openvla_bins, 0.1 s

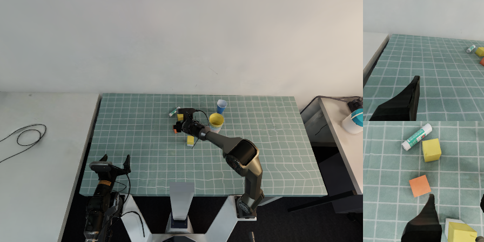R 31 28 1063, -2 3 100, 100 -4 2, 63. L -288 165 911, 10 -65 75, 99 0 -13, 100. Camera 1022, 0 -51 -86

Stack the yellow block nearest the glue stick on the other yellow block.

125 121 136 126 127 123 162 128 128 128 128 128 128 255
